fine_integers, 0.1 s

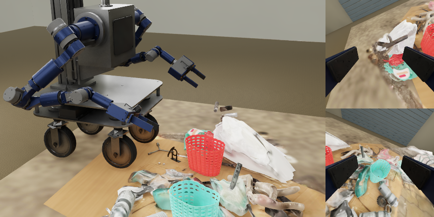R 396 -410 365, 94 -2 -35, 10 -94 33, 86. L 384 360 344, 85 -4 -52, -22 -93 -28, 86. Camera 898 -1678 939, -32 88 -34, 94 34 0
39562,-41040,36468,23817,4044,16441,8600,38414,35998,34433,-25749,5040,-14533,8600

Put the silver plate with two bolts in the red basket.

39563,-41040,36469,23825,4057,16425,8600,38151,33378,32971,-24768,8767,-11622,8600
